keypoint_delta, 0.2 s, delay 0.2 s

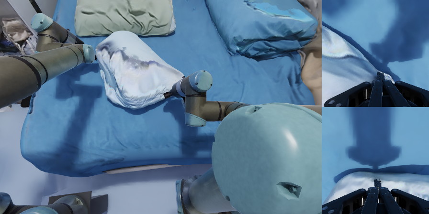R 98 698 426, -24 90 37, -87 -4 -49, 0. L -338 703 658, 35 89 30, -85 17 49, 0. Camera 759, 6 89 44, 100 -7 0

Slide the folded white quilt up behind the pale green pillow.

R499500504508498508499498505 L513503523499499502499500501
